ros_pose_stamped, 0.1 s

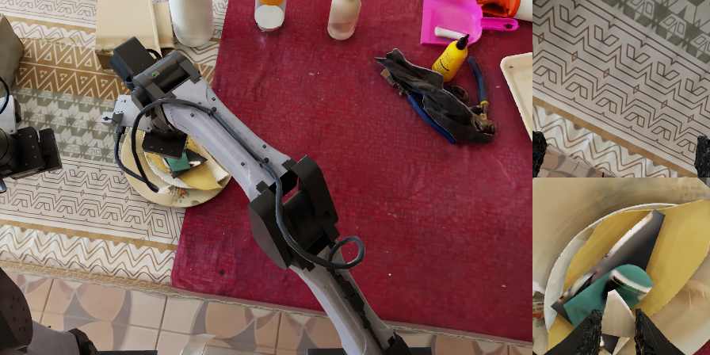R 388 112 77, 13 9 -99, 97 -21 11, 23. L 315 339 118, 16 4 -99, 31 -95 1, 93. Camera -10 -9 903, 37 -5 -93, -1 -100 5
right_pose: {position: {x: 0.3879, y: 0.1118, z: 0.0774}, orientation: {x: 0.774, y: 0.628, z: 0.081, w: 0.005}}
right_gripper: {position: 0.0231}
left_pose: {position: {x: 0.3148, y: 0.3389, z: 0.1178}, orientation: {x: -0.984, y: -0.158, z: -0.082, w: 0.010}}
left_gripper: {position: 0.0932}

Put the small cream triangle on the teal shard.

right_pose: {position: {x: 0.3845, y: 0.1091, z: 0.0723}, orientation: {x: 0.779, y: 0.623, z: 0.071, w: 0.003}}
right_gripper: {position: 0.0191}
left_pose: {position: {x: 0.3161, y: 0.3395, z: 0.1178}, orientation: {x: -0.984, y: -0.160, z: -0.080, w: 0.010}}
left_gripper: {position: 0.0940}
